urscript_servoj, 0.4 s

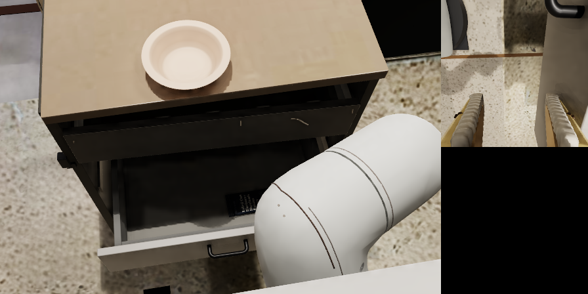R joints 21 37 5 130 -22 13 -41, 420 -170 -379, 1 -1 -100, 100 1 1, 83. Camera 152 39 690, 48 -8 -88, -16 -99 0
servoj([0.3710, 0.6455, 0.0835, 2.2754, -0.3887, 0.2184, -0.7233])
rq_move(123)

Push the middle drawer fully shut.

servoj([0.3089, 0.7516, 0.0643, 1.9726, -0.3582, 0.2959, -0.8475])
rq_move(122)
